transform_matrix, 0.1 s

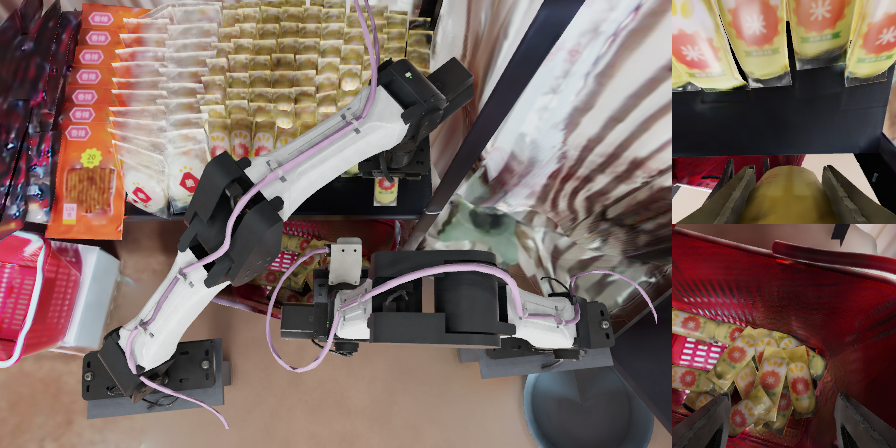R 152 -5 -96, 65 -6 -76, -9 -100 0, 54. L 273 -87 81, 5 1 -100, -13 -99 -1, 34. Camera -25 25 840, 27 -3 -96, -10 -100 0
right matrix: 0.755 -0.094 0.649 0.152 -0.074 -0.996 -0.058 -0.005 0.651 -0.004 -0.759 -0.096; gripper: 0.054
left matrix: 0.990 -0.127 0.055 0.273 -0.127 -0.992 0.005 -0.087 0.054 -0.012 -0.998 0.081; gripper: 0.034

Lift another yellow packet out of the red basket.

right matrix: 0.835 -0.051 0.548 0.150 -0.048 -0.999 -0.019 -0.002 0.548 -0.011 -0.836 -0.144
left matrix: 0.986 -0.071 0.148 0.291 -0.072 -0.997 0.000 -0.099 0.148 -0.011 -0.989 0.083; gripper: 0.033
